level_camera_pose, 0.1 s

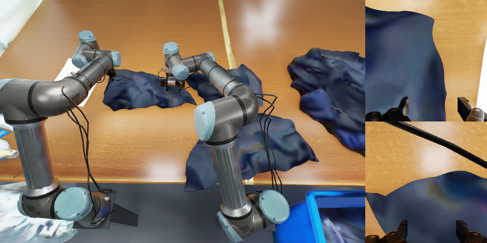R -44 914 775, 1 100 -1, -100 1 5, 75. L -472 908 852, -1 100 1, -100 -1 5, 75. Camera 1004, 1 86 51, 100 -1 0
R489729444501600499400501505075 L382727463499600501400499505075

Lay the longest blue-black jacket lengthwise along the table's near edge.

R489722444501600499400501505075 L382721463499600501400499505075
